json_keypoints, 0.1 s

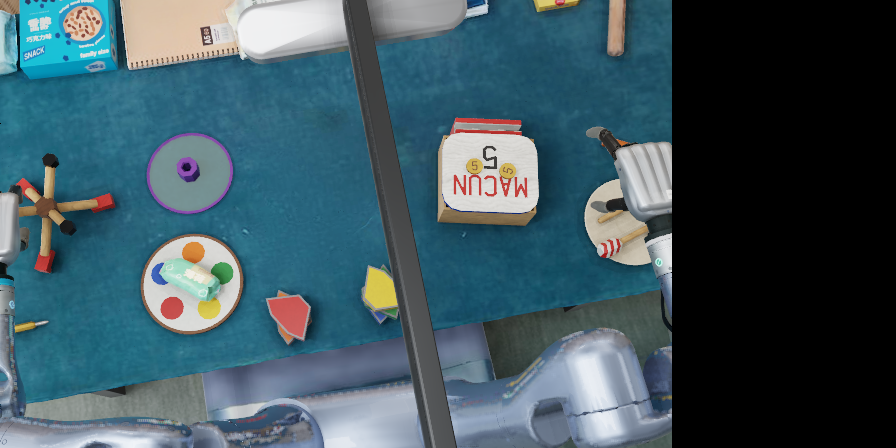R 330 -402 176, 44 41 -80, 87 2 49, 96, tips -13 75 142, -20 158 146, -30 85 92, -45 83 82, -60 78 70. L 405 475 121, 43 -11 -90, 90 -7 44, 37, tips -2 91 119, 16 121 144, 19 66 66, 34 65 59, 50 71 53. Camera -5 43 1221, 28 -4 -96, -15 -99 0
{"right": {"points": [277.4, -451.2, 271.5, 279.4, -403.3, 147.2, 380.6, -400.9, 203.9], "thumb": [-13.1, 75.2, 142.3], "index": [-19.6, 157.7, 146.1], "middle": [-29.5, 84.8, 92.1], "ring": [-45.0, 82.8, 82.0], "little": [-60.0, 77.9, 70.3]}, "left": {"points": [353.3, 488.2, 228.5, 430.3, 472.5, 133.4, 379.1, 476.7, 108.4], "thumb": [-1.8, 90.8, 119.3], "index": [15.8, 121.3, 144.5], "middle": [18.7, 65.5, 66.3], "ring": [33.8, 65.5, 59.1], "little": [49.9, 71.2, 53.2]}}

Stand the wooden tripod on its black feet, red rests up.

{"left": {"points": [362.6, 489.4, 218.5, 437.6, 478.1, 121.5, 388.1, 483.2, 98.2]}}
